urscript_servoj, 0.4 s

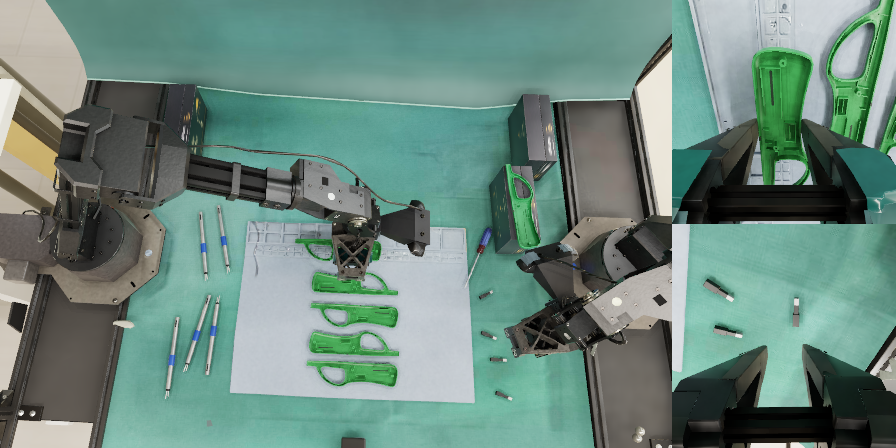R joints 37 -18 56 1 49 109, -126 -302 63, -3 3 -100, 31 -95 -4, 25. L joints 3 27 2 0 63 3, 19 17 44, 0 2 -100, -100 0 0, 30. Camera -236 27 890, 33 2 -94, 5 -100 0
servoj([0.6525, -0.3134, 0.9803, 0.0097, 0.8624, 1.9059]) # right
rq_move(157) # right
servoj([0.0576, 0.4665, 0.0282, -0.0069, 1.0965, 0.0498]) # left
rq_move(135) # left

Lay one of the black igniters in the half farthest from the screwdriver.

servoj([0.6519, -0.2941, 1.0007, 0.0045, 0.8615, 1.9091]) # right
rq_move(158) # right
servoj([0.0451, 0.5101, -0.0291, -0.0081, 1.0838, 0.0290]) # left
rq_move(181) # left
